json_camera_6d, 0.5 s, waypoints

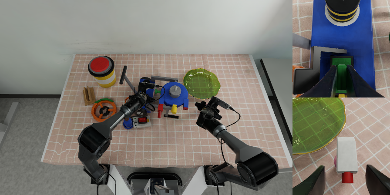R 352 54 888, 43 -18 89, 80 52 -28, 50. L -16 3 942, 10 -5 99, 99 13 -9, 11. Camera 947, -2 -47 -88
{"right": {"position": [0.352, 0.054, 0.888], "rotation": [0.410, -0.834, -0.368, 0.805, 0.521, -0.284], "gripper": 0.050}, "left": {"position": [-0.016, 0.003, 0.942], "rotation": [0.122, -0.991, -0.058, 0.988, 0.127, -0.091], "gripper": 0.011}}

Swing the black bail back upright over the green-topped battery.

{"right": {"position": [0.352, 0.054, 0.888], "rotation": [0.411, -0.834, -0.369, 0.804, 0.522, -0.284], "gripper": 0.049}, "left": {"position": [-0.016, 0.003, 0.937], "rotation": [0.123, -0.991, -0.058, 0.988, 0.128, -0.092], "gripper": 0.026}}
